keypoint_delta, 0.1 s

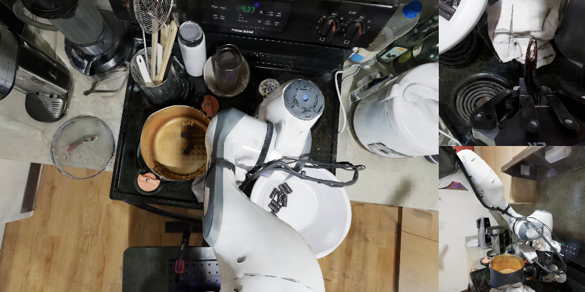R 115 732 132, -6 100 4, -93 -7 35, 15. Camera 861, 1 99 11, 100 -1 0

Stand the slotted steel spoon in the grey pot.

R513437509450497481481496478
